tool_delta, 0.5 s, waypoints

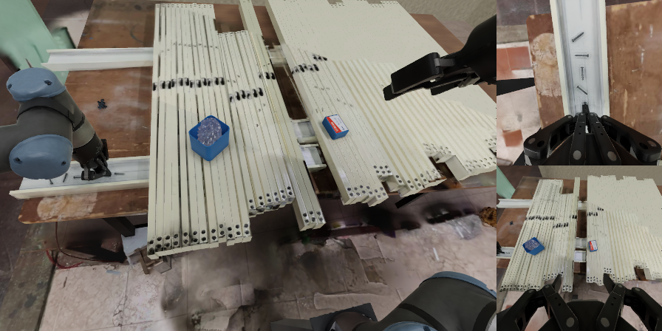R 289 239 310, -8 89 45, 98 -2 22, 87. L -346 625 343, 0 100 0, -5 0 100, 3. Camera 657, 9 84 53, 99 -10 0

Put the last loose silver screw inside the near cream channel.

L500500447500500500516
